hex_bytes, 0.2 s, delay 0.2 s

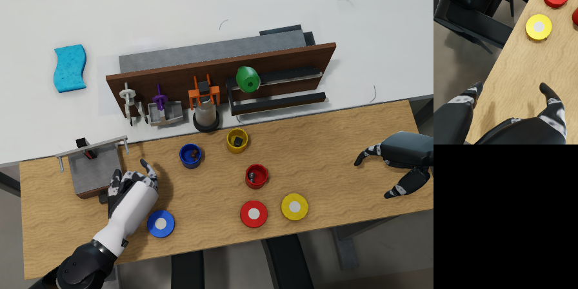R 303 886 216, -29 89 -34, -61 10 78, 71, tips 6 83 176, 8 169 186, -6 95 121, -25 98 124, -43 98 120. L -172 906 245, -39 35 85, 91 0 41, 41, tips 4 111 164, 5 175 168, 14 112 108, 34 115 106, 51 120 104. Camera 1021, 0 95 31, 100 0 0

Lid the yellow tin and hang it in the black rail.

83B8208548106E378229F80080080080080080080080080080080080080080080081F6C771D7DD80E81F7B0800800800800800800800800800800800800800800800
